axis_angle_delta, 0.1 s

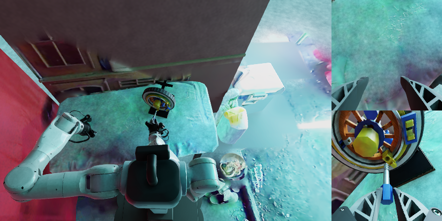R 464 12 109, 94 3 -35, -24 -69 -68, 19. L 350 380 213, 26 -22 -94, -64 -77 0, 51. Camera -169 -33 1320, 50 -3 -86, -5 -100 0

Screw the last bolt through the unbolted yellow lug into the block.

right position: 0.6 0.1 -0.2; rotation: 0.82 -0.20 -0.54 0.4; gripper: 0.5
left gripper: 5.2
